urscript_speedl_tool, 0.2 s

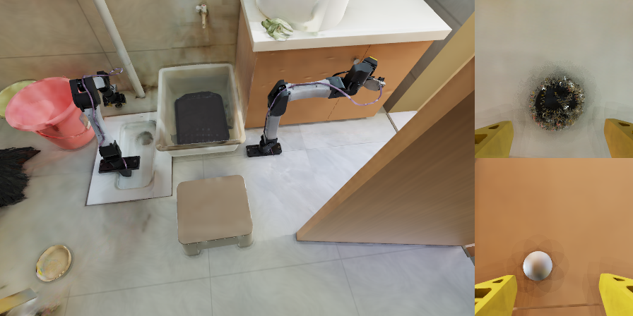R 600 709 889, 62 4 78, -6 100 -1, 60. L -740 1140 1051, -7 96 26, 97 -1 26, 68. Camera 1164, 2 86 50, 100 -2 0

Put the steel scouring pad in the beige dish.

speedl(in_tool([0.003, -0.003, 0.044, 0.00, -0.01, -0.01]), a=5) # right
rq_move(96) # right
speedl(in_tool([-0.001, 0.000, 0.045, 0.00, -0.02, -0.01]), a=5) # left
rq_move(72) # left
